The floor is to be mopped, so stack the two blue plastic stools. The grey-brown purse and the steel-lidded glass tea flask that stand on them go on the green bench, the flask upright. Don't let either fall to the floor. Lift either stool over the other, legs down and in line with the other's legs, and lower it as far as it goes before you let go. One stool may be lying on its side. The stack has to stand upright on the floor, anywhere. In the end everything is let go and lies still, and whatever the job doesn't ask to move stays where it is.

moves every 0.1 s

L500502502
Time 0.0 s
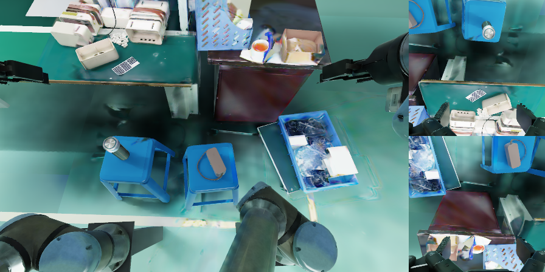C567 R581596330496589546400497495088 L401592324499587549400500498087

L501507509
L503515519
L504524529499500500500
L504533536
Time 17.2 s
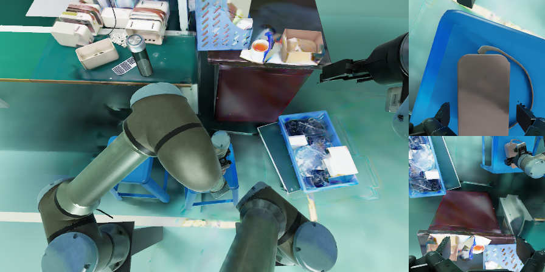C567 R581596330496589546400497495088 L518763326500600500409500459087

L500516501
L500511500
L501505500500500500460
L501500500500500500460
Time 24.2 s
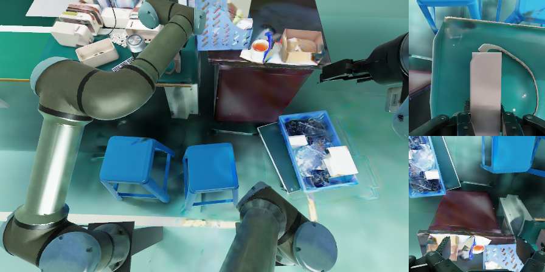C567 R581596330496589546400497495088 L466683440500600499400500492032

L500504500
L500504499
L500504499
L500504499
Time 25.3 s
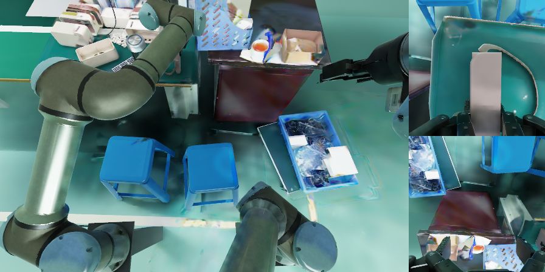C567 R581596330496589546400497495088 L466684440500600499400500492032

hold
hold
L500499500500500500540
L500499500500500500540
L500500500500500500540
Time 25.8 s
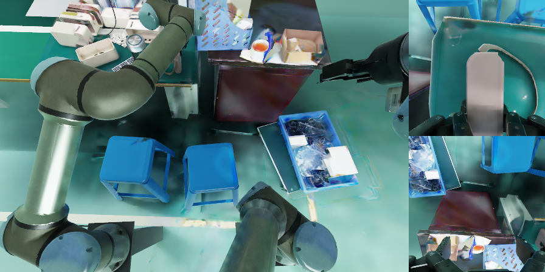C567 R581596330496589546400497495088 L466684440500600499400500492040

L500499500500500500540
L500499500500500500535
L500500500500500500522
L500500500500500500510
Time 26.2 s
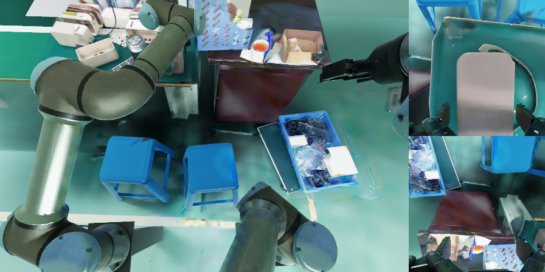C567 R581596330496589546400497495088 L466684440500600499400500492087

hold
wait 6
L500481501
L500462501
L497444492
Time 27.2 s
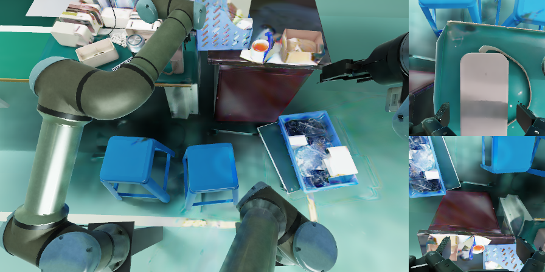C567 R581596330496589546400497495088 L466676440500600499400500492087

L493442484501500500500
L487446469502500500500
L483453462
L481457455502501500500
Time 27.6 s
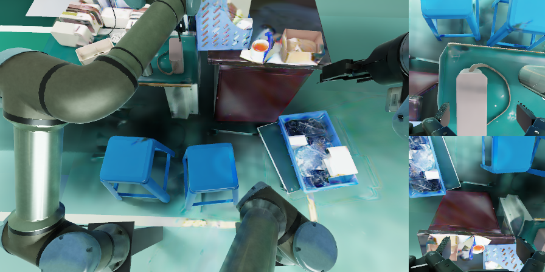C567 R581596330496589546400497495088 L462658431500600501400501492087

L481455457
L481456456502501501500
L481456456502501501500
L481456455503501501500
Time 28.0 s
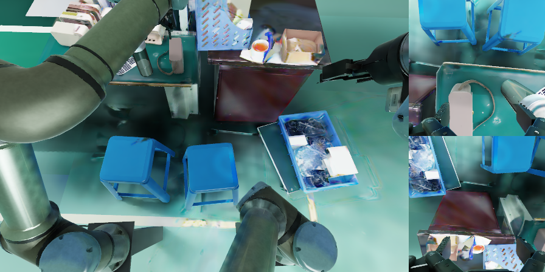C567 R581596330496589546400497495088 L455640414500600504400500493087

L482456456
L482456456502501500500
L481457456502501500500
L480457455
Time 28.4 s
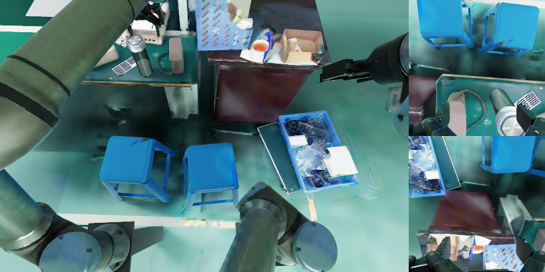C567 R581596330496589546400497495088 L448623398500600507400501495087

L480457456502500501500
L482459458
L483461460502501501500
L490477475
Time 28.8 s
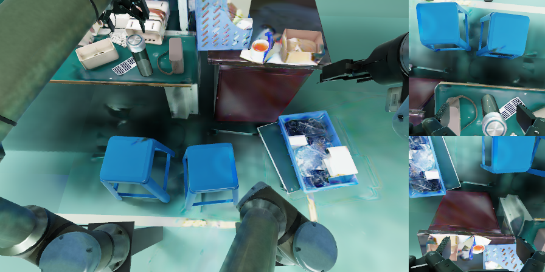C567 R581596330496589546400497495088 L443610385500600509400500495087

L495491489
L500502500
L500503500
L500503500
L500502500
L500502500
hold
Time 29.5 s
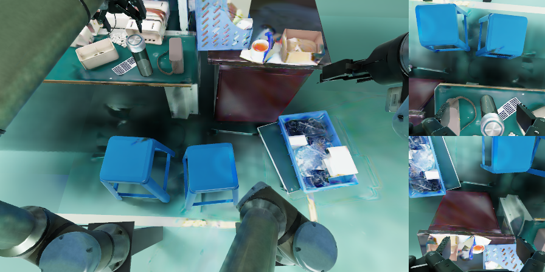C567 R581596330496589546400497495088 L441607382500600510400500496087

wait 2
R501501501
R503504504499499501500
R507508509497498503500
R510514514496497504500
R514518519495497505500
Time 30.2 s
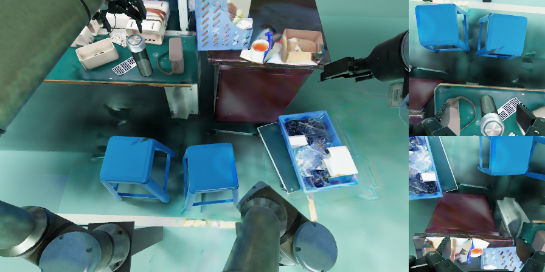C567 R583599333491590542400494493088 L441607382500600510400500496087

R517524522494496507500
R520529526492495508500
R522535528491494510500
R523542531491493511500
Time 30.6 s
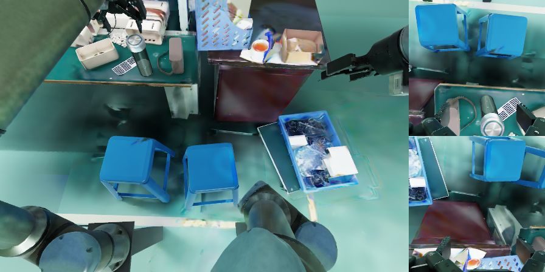C567 R590610343479592532402482488088 L441607382500600510400500496087

R524548532491493512500
R525556533491493513500
R524563532490493514500
R523571530490493516500
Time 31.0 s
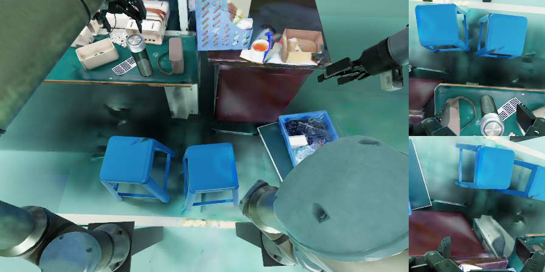C567 R598628353464591521407467483088 L441607382500600510400500496087

R521577528490493517500
R518584525491493518500
R514590521491493519500
R510595516491494519500
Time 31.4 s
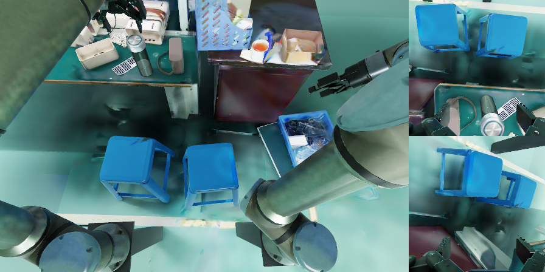C567 R605657362443582506419445480088 L441607382500600510400500496087

R505599511491494520500
R499602506492495520500
R494604500493496520500
R488604493493497520500
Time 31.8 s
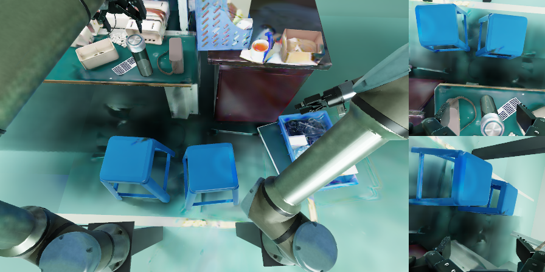C567 R605698365423563493439423482088 L441607382500600510400500496087

R482603487493498520500
R476600482494498520500
R471597477494499520500
R466592473495500519500
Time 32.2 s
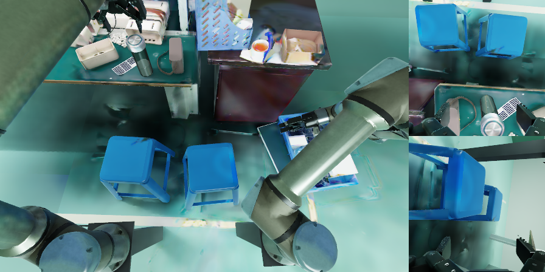C567 R596734358410541487460409488088 L441607382500600510400500496087

R462587469495501518500
R460579466495501517500
R459572465495501516500
R458564464496502515500
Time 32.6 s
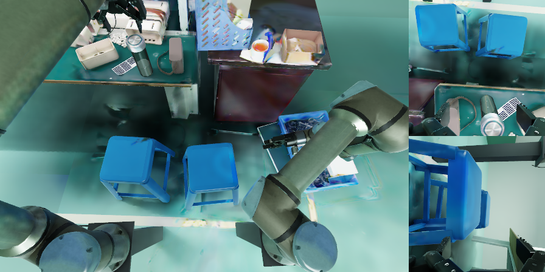C567 R581763346403520486480402494088 L441607382500600510400500496087

R458556465496502513500
R461549467497502512500
R464541470497502510500
R468533473498502509500
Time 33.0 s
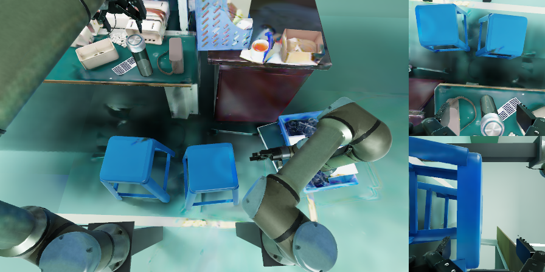C567 R567780334401506488494400498088 L441607382500600510400500496087

R474525478498502507500
R481518484498502505500
R488510490499501503500
R495505496
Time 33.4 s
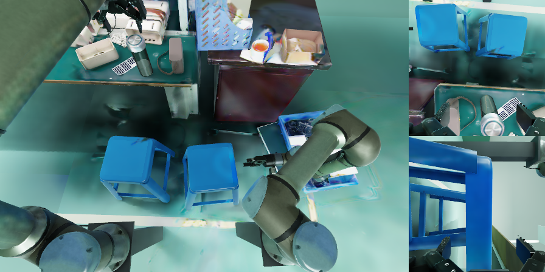C567 R561786329401500490500400500088 L441607382500600510400500496087

R499502499
R499500500
R499500499
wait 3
R494499499
R488499498
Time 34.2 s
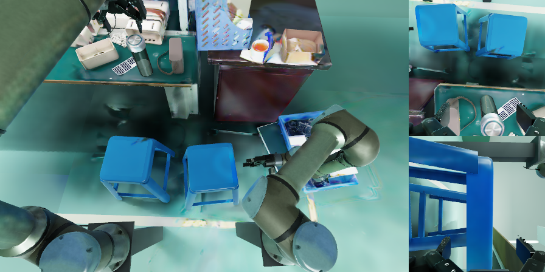C567 R559786329401499489501400500088 L441607382500600510400500496087

R483498498
R484498499
R484497500
R485497500
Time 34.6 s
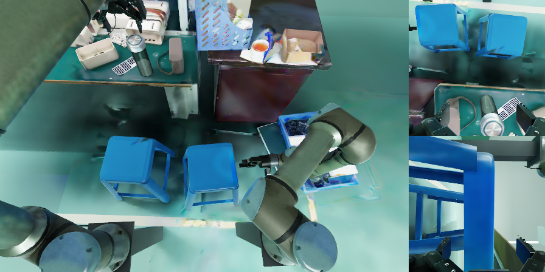C567 R553785328401499489501400500088 L441607382500600510400500496087

R485497500
R487497500
R486497500
R486497500
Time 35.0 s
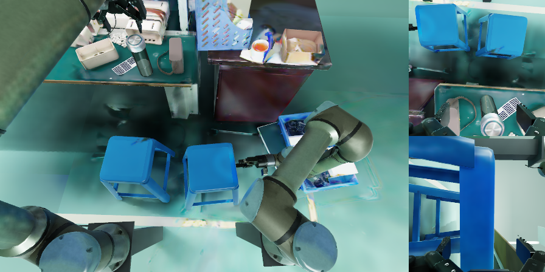C567 R548784327401499489501400500088 L441607382500600510400500496087

R484498499
R485498499
R484497499
R484497500
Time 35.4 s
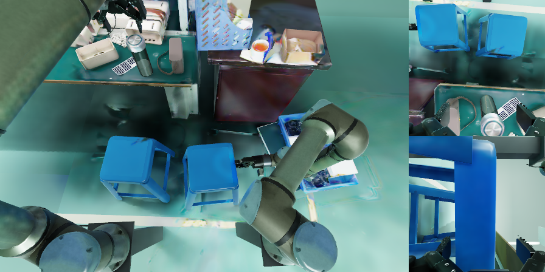C567 R543784327401499489501400500088 L441607382500600510400500496087

R484497500
R487498500
R493498500500500499460
R498499501500500499460
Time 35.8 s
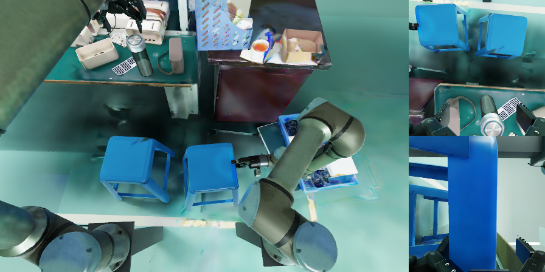C567 R538783326401500489500400500079 L441607382500600510400500496087

R501499501500500499460
R501499501500500500460
R501499501500500500460
R500499501500500500460
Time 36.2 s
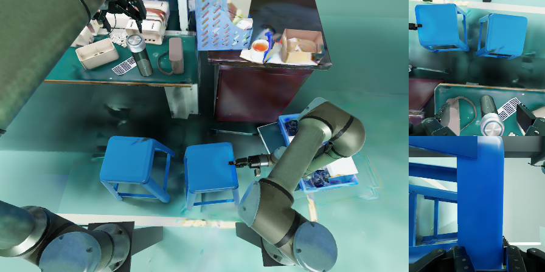C567 R538783326401500489500400500041 L441607382500600510400500496087

R500500501500500500460
R500500501500500500460
R500500500500500500460
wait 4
R500484500
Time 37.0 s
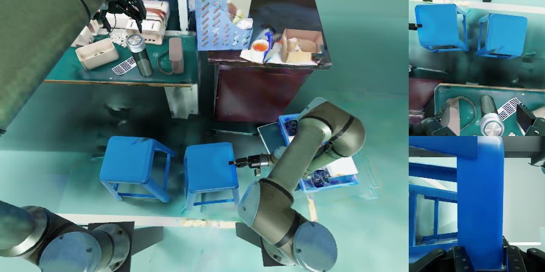C567 R538783327401500489500400500042 L441607382500600510400500496087

R499468500
R498448500
R496443501
R494438501
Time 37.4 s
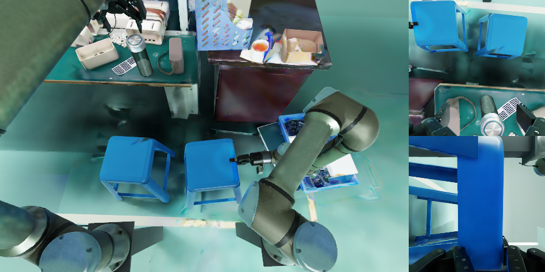C567 R537765327401500489500400500042 L441607382500600510400500496087

R493438501
R491438500
R490438501499501500490
R488439501
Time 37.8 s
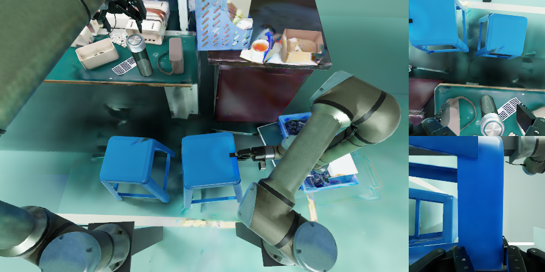C567 R534743327401500490500400500042 L441607382500600510400500496087

R487438501
R485439501
R484439501500501499490
R482440501
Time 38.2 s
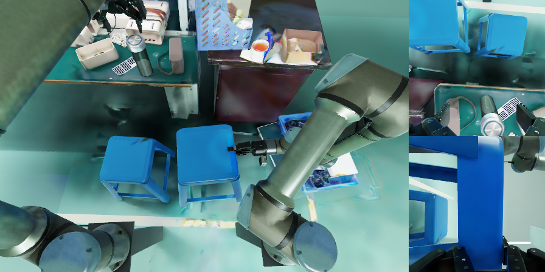C567 R529724327400500490500400500042 L441607382500600510400500496087

R482440501
R481441501
R480441500500501500490
R479441501
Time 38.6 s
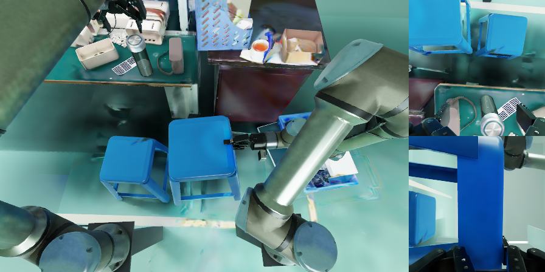C567 R522700328400501492499400500042 L441607382500600510400500496087

R478441501500502500490
R477442502
R476443501500502499490
R476446501
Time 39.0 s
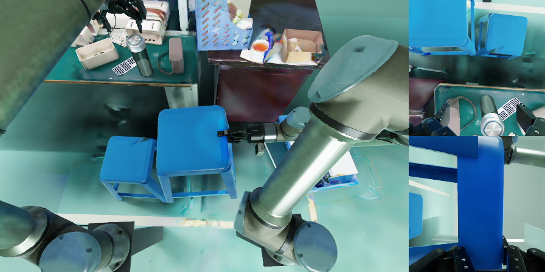C567 R513679328400502494498400500042 L441607382500600510400500496087

R477449500500502499490
R486469501
R494487500
hold
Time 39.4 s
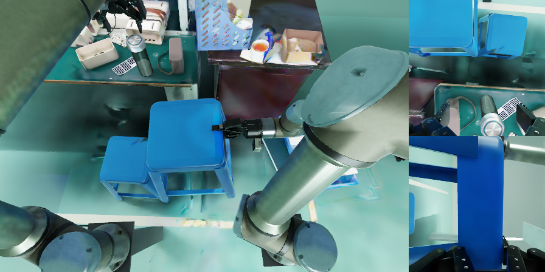C567 R508668328400502495498400500042 L441607382500600510400500496087

hold
R497500502
R488499508
R473498516500501501490
R457497524
R442496527500502502490
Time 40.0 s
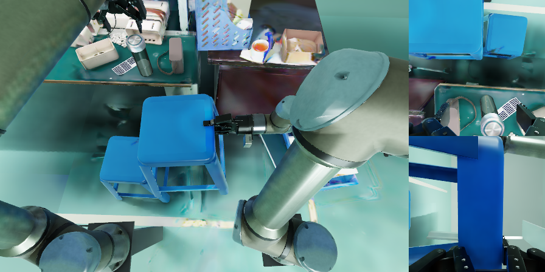C567 R500668333400502496498400500042 L441607382500600510400500496087

R429494528500502502490
R417493525500503502490
R407493520501503502490
R401493512500503502490
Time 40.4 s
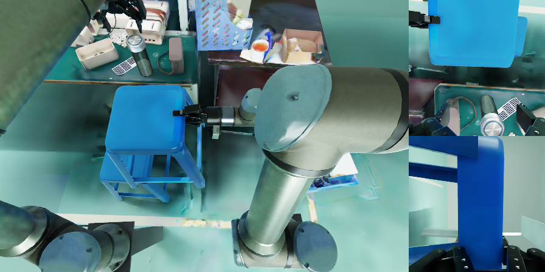C567 R467665343400499500501400500042 L441607382500600510400500496087

R398493503500502502490
R400493494500502502490
R405493487500502502490
R416494483500502502490
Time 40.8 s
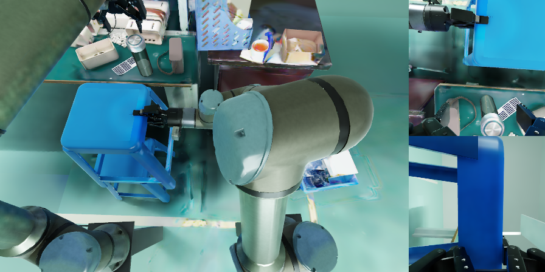C567 R432663340400496502504400500042 L441607382500600510400500496087

R429495481500502502490
R447496482
R467497488
R486498495
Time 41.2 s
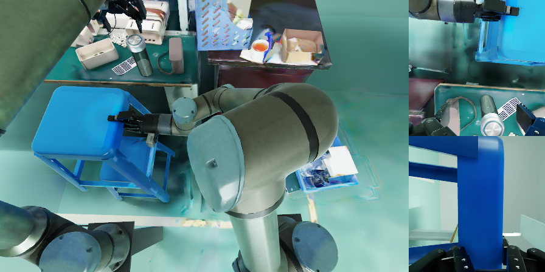C567 R414662334400495504505400500042 L441607382500600510400500496087

R496499499
hold
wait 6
R499508502
R497531507
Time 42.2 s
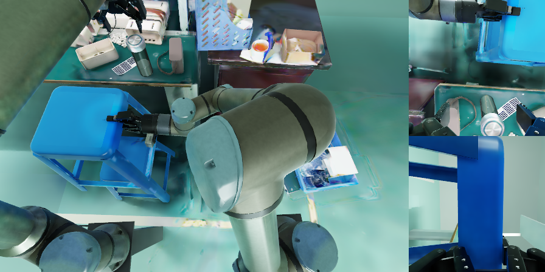C567 R414663335400495504505400500042 L441607382500600510400500496087

R494564512
R494593512
R497611507499501500490
R502616499
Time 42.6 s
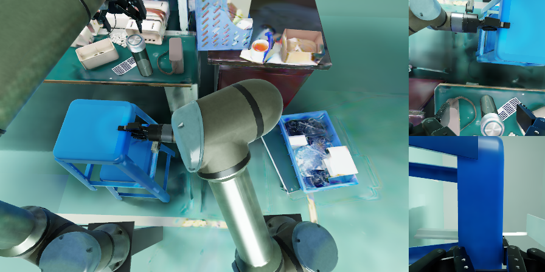C567 R412690338400495504505400499042 L441607382500600510400500496087

R505610492
R507591487
R506560489
R503528494
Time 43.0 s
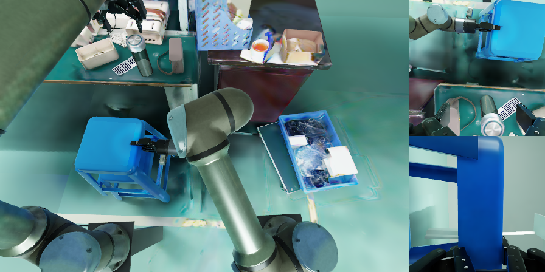C567 R414726335400495505505400500042 L441607382500600510400500496087

R501507499
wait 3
R500506499
R500511499
R500515500
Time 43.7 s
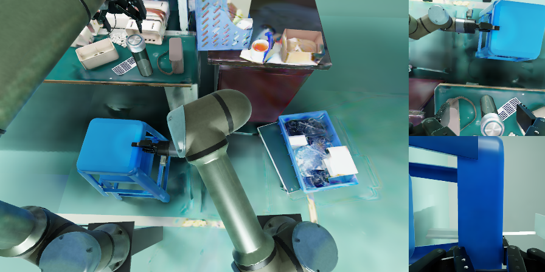C567 R414728335400495505505400500042 L441607382500600510400500496087

R499513500
R499511500
R499510500
R499508500
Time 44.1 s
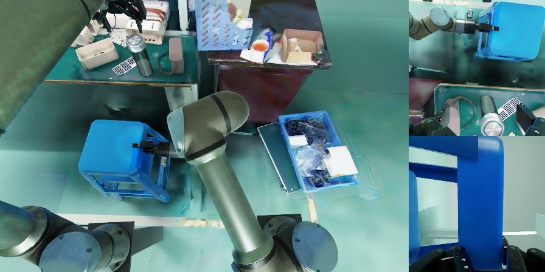C567 R414733335400495505505400500042 L441607382500600510400500496087

R499508500
R500507500
R500507500
R500506500
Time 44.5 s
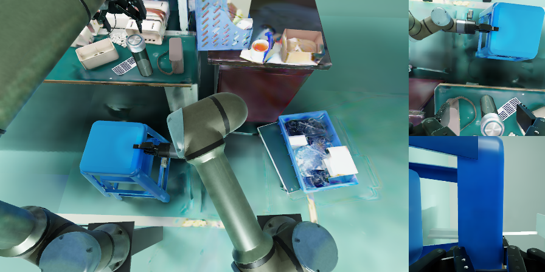C567 R414735335400495505505400500042 L441607382500600510400500496087

R499506500
R499506500
R499505500
R500504500
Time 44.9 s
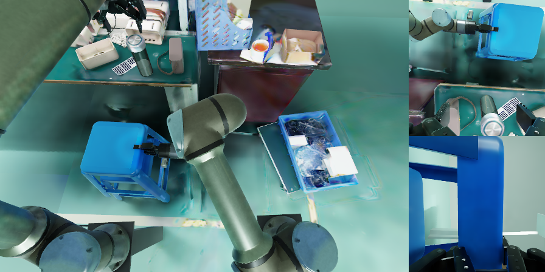C567 R414737335400495505505400500042 L441607382500600510400500496087

R500504500
R500504500
R500503500
R500503500
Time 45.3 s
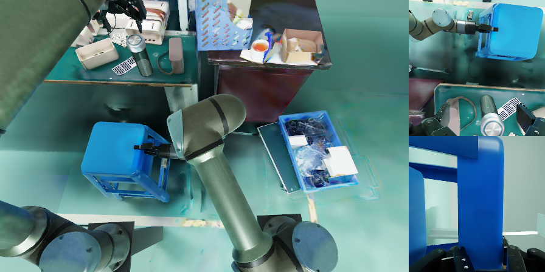C567 R414738334400495505505400500042 L441607382500600510400500496087

R500503500
R499503500
R499503500
R499503500
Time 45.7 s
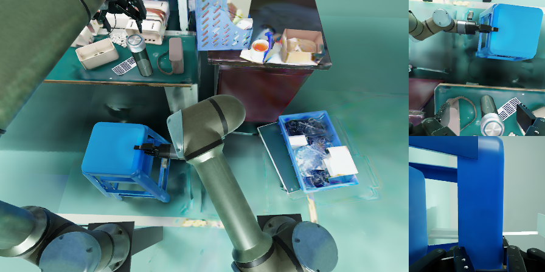C567 R413739335400495505505400500042 L441607382500600510400500496087

R500503500
R500503500
R500503500
R500503500
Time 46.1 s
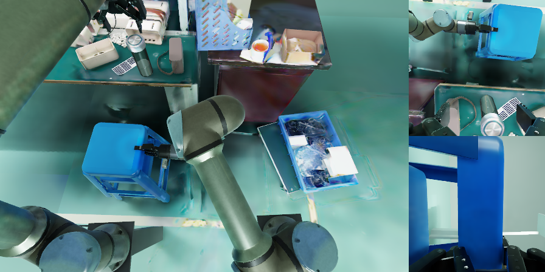C567 R413740334400495505505400500042 L441607382500600510400500496087

hold
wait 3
R500501500
R500502500
R500503500
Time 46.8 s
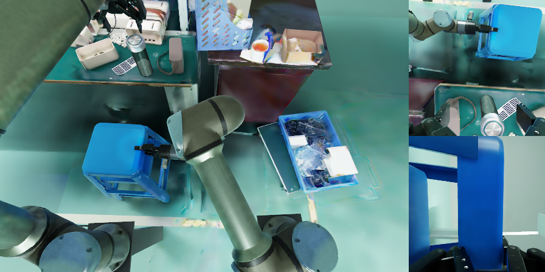C567 R413741334400495505505400500042 L441607382500600510400500496087

R500503500
R499503500
R499503500
R499503500
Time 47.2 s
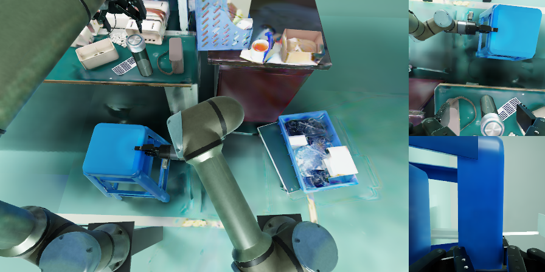C567 R413742334400495505505400500042 L441607382500600510400500496087

R500503500
R500503500
R500500500
hold
hold
